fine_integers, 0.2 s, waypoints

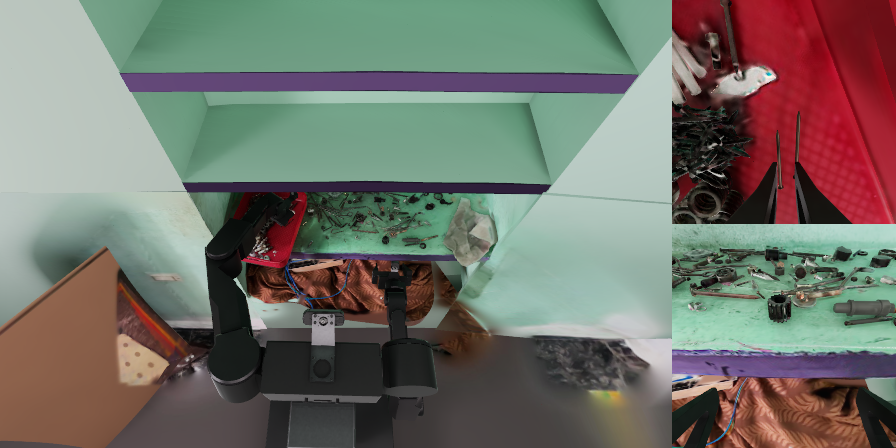R 444 -230 12, 94 1 -34, 1 -100 0, 99. L 637 192 21, 15 -10 -98, -60 -80 -1, 13. Camera -166 -35 1258, 54 1 -84, 1 -100 0
44435,-22975,1235,-25702,-73,-17975,9888,63716,19246,2148,29177,-9796,2678,1253

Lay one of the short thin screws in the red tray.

44435,-22975,1235,-25702,-73,-17975,9954,63736,19190,3533,29121,-9841,2714,1371
